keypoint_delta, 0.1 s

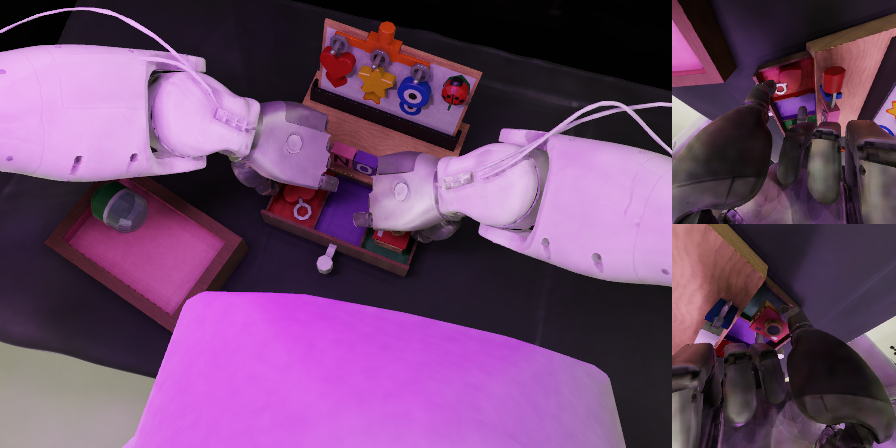R 82 733 215, 7 99 14, 92 -1 -38, 41, tips -52 -70 200, -49 -123 200, -26 -77 97, -6 -78 92, 12 -86 82. L -51 708 265, -2 98 18, 99 -1 14, 51, tips -52 67 197, -50 130 198, -27 81 95, -5 83 90, 13 89 80. Camera 794, 0 96 28, 100 0 0

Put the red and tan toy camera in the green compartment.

R500503501538499484462501516t500500500i500500500 L500500500505500501496500500t500500500i500499500m500500500
